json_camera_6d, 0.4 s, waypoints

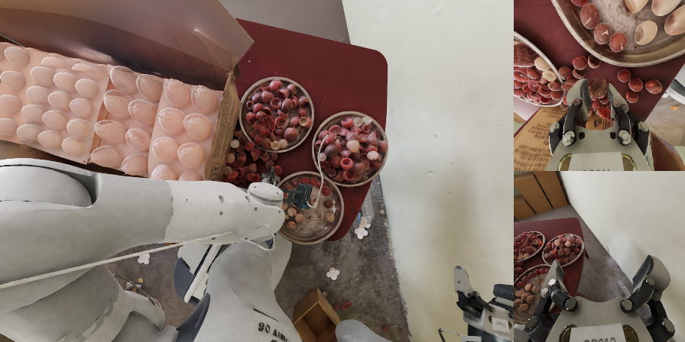R 501 222 415, 28 -92 26, 95 30 3, 126. L 42 45 629, 14 -14 98, -20 96 17, 30. Camera 704, 0 4 -100
{"right": {"position": [0.501, 0.222, 0.415], "rotation": [0.104, -0.239, -0.965, 0.953, 0.302, 0.028], "gripper": 0.126}, "left": {"position": [0.042, 0.045, 0.629], "rotation": [0.969, 0.222, -0.108, -0.203, 0.965, 0.169], "gripper": 0.030}}

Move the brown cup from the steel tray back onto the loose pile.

{"right": {"position": [0.501, 0.222, 0.415], "rotation": [0.104, -0.239, -0.965, 0.953, 0.302, 0.028], "gripper": 0.126}, "left": {"position": [-0.007, -0.006, 0.630], "rotation": [0.990, -0.031, -0.135, 0.052, 0.988, 0.149], "gripper": 0.024}}
